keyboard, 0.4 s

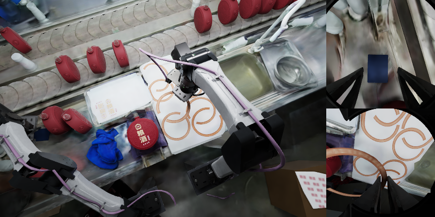R 90 595 241, 0 100 1, 70 -1 71, 13. L -619 712 103, -43 90 -3, -12 -2 99, 73. Camera 764, 0 96 29, 100 0 0

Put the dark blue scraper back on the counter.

R> x3 L> d1 f1 s1
